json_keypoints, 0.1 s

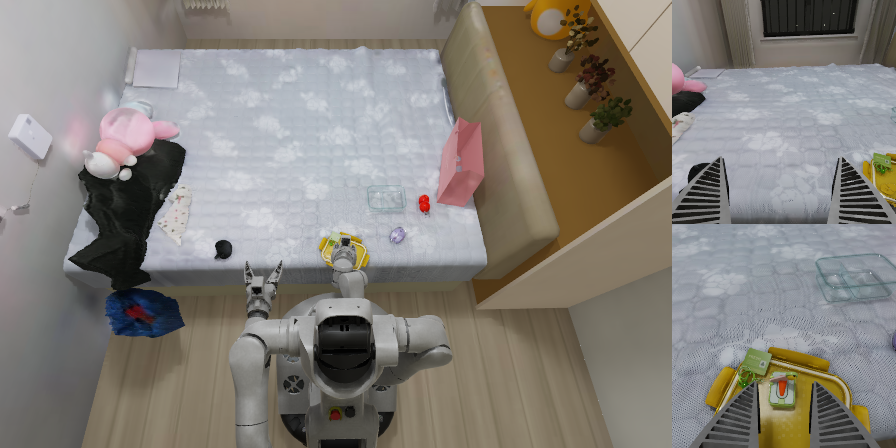R 460 -36 91, 64 -8 -76, -13 -99 0, 56. L 328 282 235, 92 5 -40, 3 -100 -4, 119. Camera -153 39 1501, 46 -2 -89, -2 -100 2
{"right": {"points": [383.3, -26.5, 182.2, 465.2, 1.9, 90.8, 455.5, -74.0, 90.6]}, "left": {"points": [217.9, 276.6, 282.8, 330.0, 212.9, 231.8, 325.5, 351.7, 237.8]}}

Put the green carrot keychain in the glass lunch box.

{"right": {"points": [387.6, -22.9, 181.2, 470.0, 4.5, 89.8, 459.0, -71.9, 89.6]}}
